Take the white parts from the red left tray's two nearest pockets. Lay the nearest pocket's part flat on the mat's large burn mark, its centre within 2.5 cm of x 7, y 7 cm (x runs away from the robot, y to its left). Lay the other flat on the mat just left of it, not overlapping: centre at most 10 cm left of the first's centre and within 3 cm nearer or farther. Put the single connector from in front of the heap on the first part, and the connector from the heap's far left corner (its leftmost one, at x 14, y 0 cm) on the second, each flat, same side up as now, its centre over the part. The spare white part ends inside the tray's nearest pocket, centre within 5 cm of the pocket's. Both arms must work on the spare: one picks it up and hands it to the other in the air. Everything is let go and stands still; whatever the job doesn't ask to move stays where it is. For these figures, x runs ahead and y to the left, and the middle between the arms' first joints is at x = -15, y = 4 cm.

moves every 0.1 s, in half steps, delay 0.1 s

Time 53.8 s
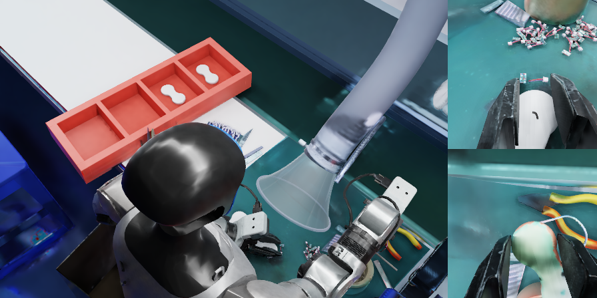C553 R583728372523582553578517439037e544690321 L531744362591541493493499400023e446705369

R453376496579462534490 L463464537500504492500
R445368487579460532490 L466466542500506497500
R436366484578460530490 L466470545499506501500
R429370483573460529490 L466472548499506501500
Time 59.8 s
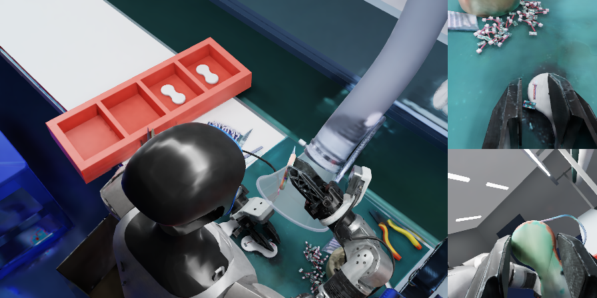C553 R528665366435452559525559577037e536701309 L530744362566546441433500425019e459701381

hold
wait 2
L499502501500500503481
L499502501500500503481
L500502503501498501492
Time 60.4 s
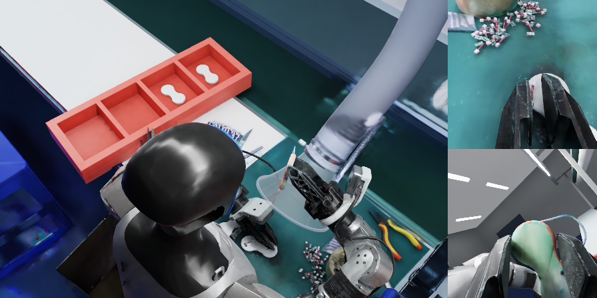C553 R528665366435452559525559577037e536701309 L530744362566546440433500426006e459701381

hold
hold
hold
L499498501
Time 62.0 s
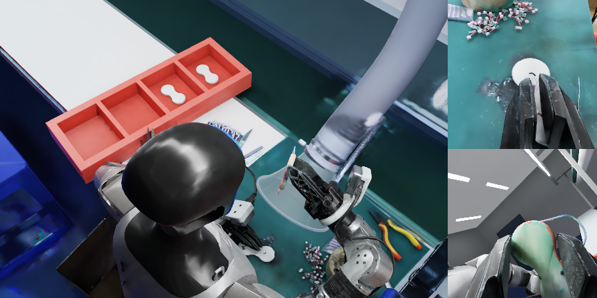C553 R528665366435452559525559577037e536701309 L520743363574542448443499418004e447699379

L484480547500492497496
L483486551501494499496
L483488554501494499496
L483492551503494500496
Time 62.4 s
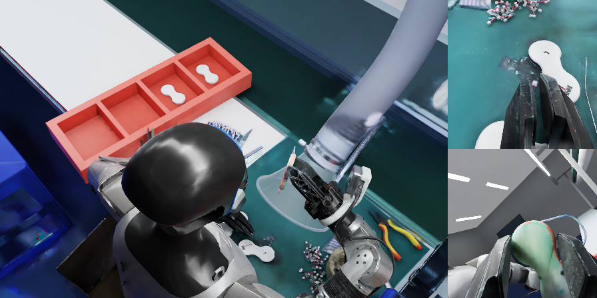C553 R528665366435452559525559577037e536701309 L516742370575545451446499416004e444696380

L483492551503492500496
L488492542501494499496
L493494535501496499496
L498500521
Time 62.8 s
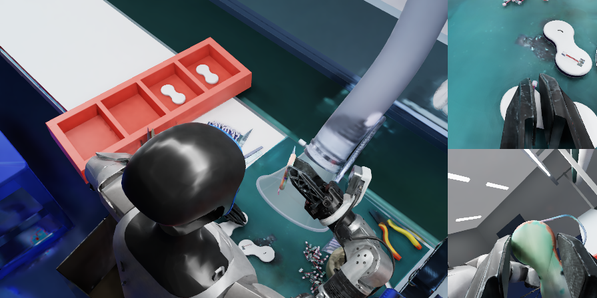C553 R528665366435452559525559577037e536701309 L512743377574549454448498414004e444695381

L504500516
L506502509500498494496
L506506506
L503506503
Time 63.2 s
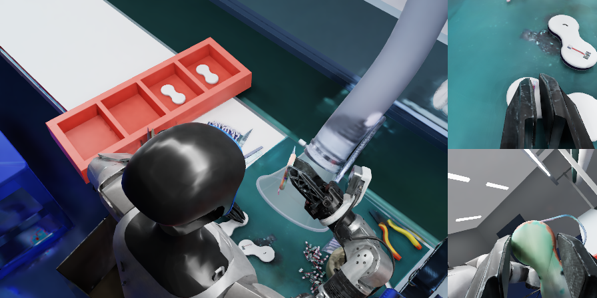C553 R528665366435452559525559577037e536701309 L512744378575547454448499415004e445695381

L500504503
L500502503
L499502501
L499504501
L499502501
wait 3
L499500501
L499498501
L499498501500500500514
L499498501500500500511
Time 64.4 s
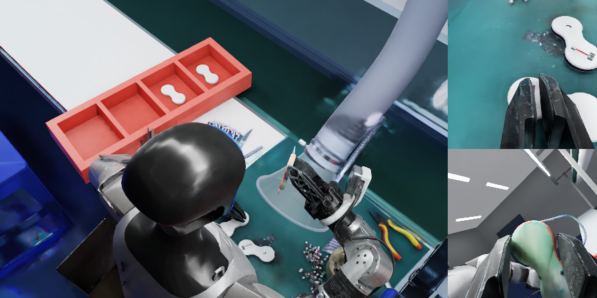C553 R528665366435452559525559577037e536701309 L513744379576547454449499414005e445696381

L500496500500500500508
L501494501
L501494501
L503496500
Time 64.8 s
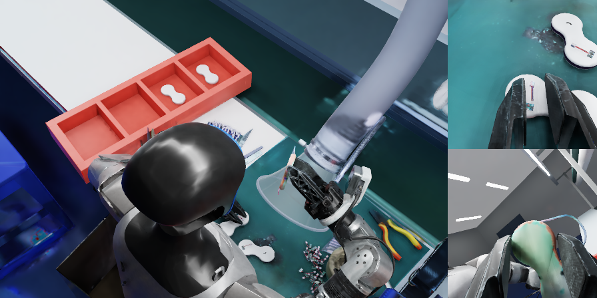C553 R528665366435452559525559577037e536701309 L512744379575548455449498414014e445695381

L501488499
L501480499
L500468497
L501456496
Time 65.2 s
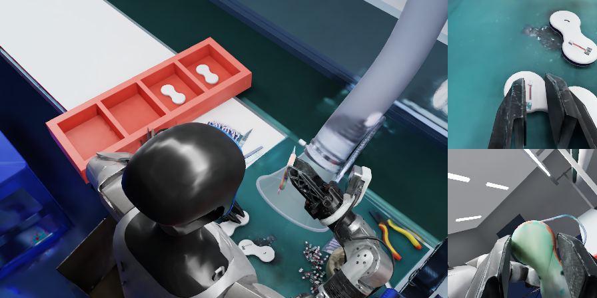C553 R528665366435452559525559577037e536701309 L511743379574549455449498414014e443694381

L501444484493498487500
L502436470487496482500
L507418445472488469514
L513400431462484456514
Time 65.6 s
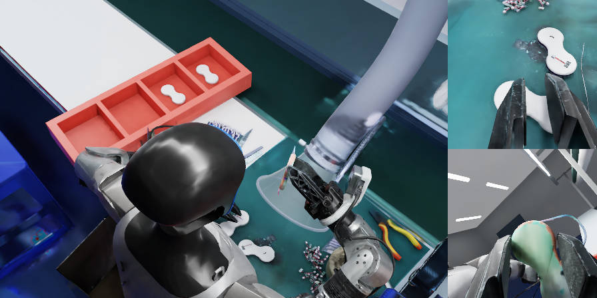C553 R528665366435452559525559577037e536701309 L509736374578542454452495413020e437690380

L515372418451478445521
L512352418445474439514
L513342434442474439518
L516342453447474440512
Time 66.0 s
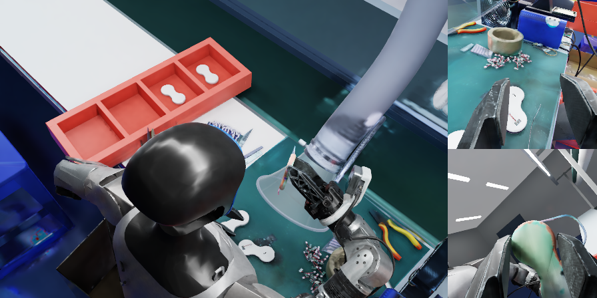C553 R528665366435452559525559577037e536701309 L509715359591504460461480410044e430690373

L526352486452474446513
L531362506454472450508
L534384523458476457505e513540468
L530402527463478463500e520542469
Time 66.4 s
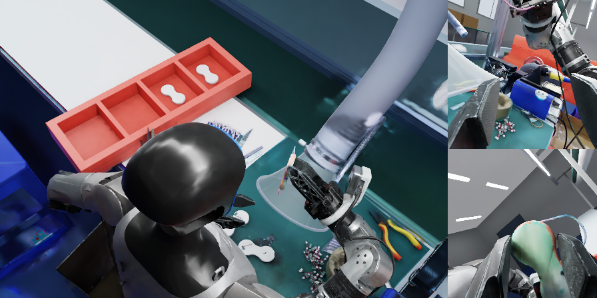C553 R528665366435452559525559577037e536701309 L515693359593469480469466411057e429694367

L522430526472486474500
L517444520480490480500
L510462513486494486500
L506472506489496489500
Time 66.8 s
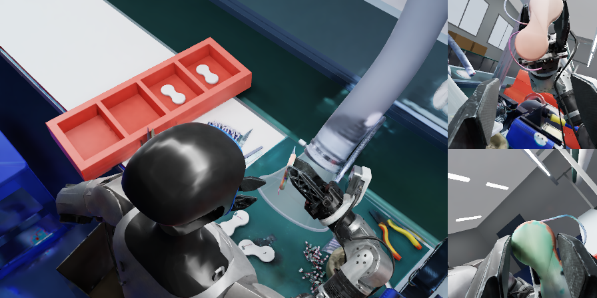C553 R528665366435452559525559577037e536701309 L519684364590456491472458414057e431698365

L501482501493498493500
L499486499494500494500
L499488496
L499488496
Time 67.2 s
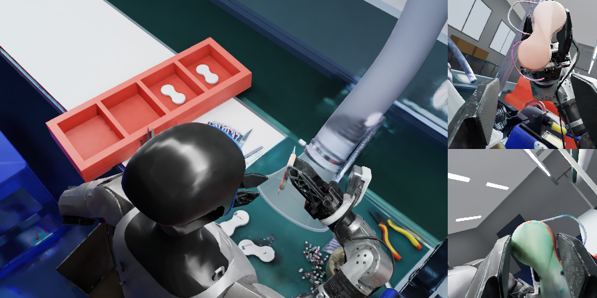C553 R528665366435452559525559577037e536701309 L519683365589456493472457414057e432699364

L499488496
L499492496
L499494499
L499496499
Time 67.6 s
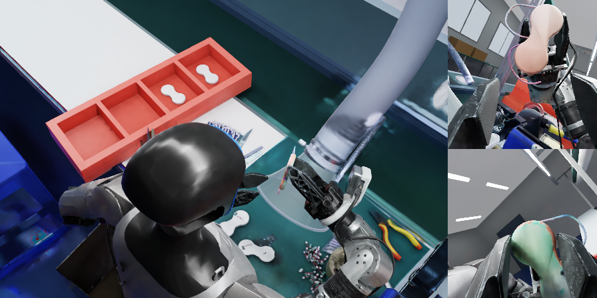C553 R528665366435452559525559577037e536701309 L519682364589454493471456415057e432699364

hold
hold
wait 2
L510496499
L520490500
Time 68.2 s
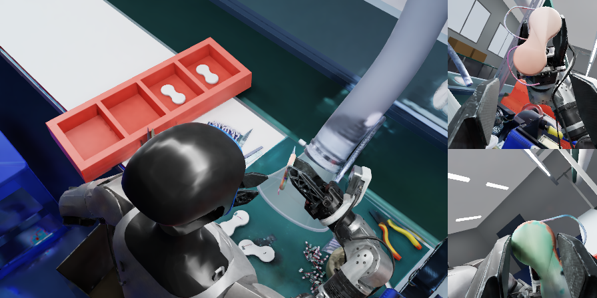C553 R528665366435452559525559577037e536701309 L519682364588453494471456415057e434700364

L534486497
L541484496497500503500
L538486496499500504496
L533490493
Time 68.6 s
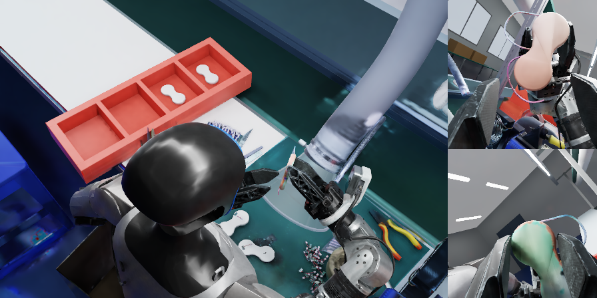C553 R528665366435452559525559577037e536701309 L525678364588453495471455416057e437702366

L523494494503500503495
L517494494
L508498497
L504500499
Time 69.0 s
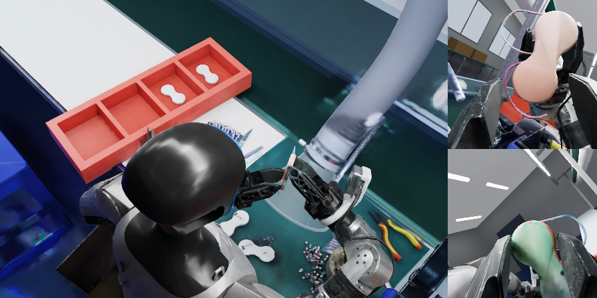C553 R528665366435452559525559577037e536701309 L528677364589454495472454416052e441704367

L501500499501502501472
L501500499501500501472
L501500499501500501483
L501500499501500499488
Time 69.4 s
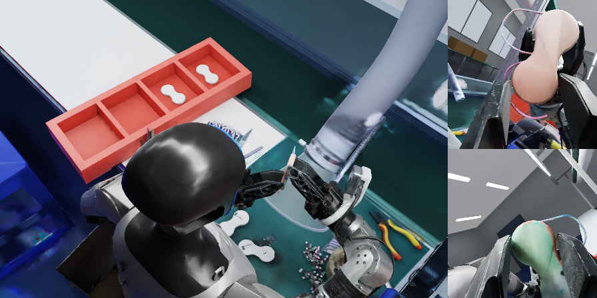C553 R528665366435452559525559577037e536701309 L529677364589454495472454416037e441704367

L501500499501500499488
L501500499501500499488
hold
hold
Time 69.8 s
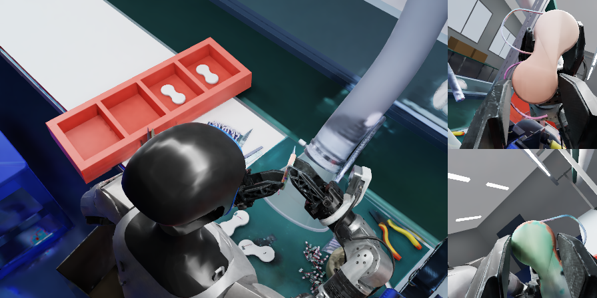C553 R529665366435452559526559577037e536701309 L529677364589454495472454416037e441704367

hold
hold
R500500500500500500518
R500500500500500500518
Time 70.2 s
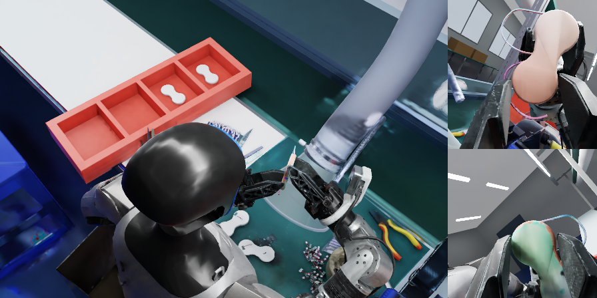C553 R529665366435452559526559577039e536701309 L529677364588454495471455415037e442704367

R500500500500500500513
hold
hold
hold
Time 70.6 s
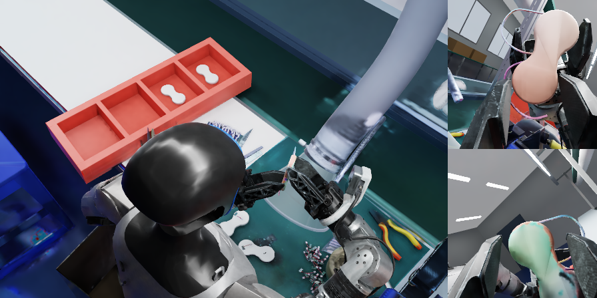C553 R528665366435452558525559577053e537701309 L529677363588453494471456415037e441704367

hold
R507504493 L490506504
R516508487 L480510503
R530518476 L465518507499498501490
R540524469 L456522513500496500490
R538528465497502497500 L463524531500480506490
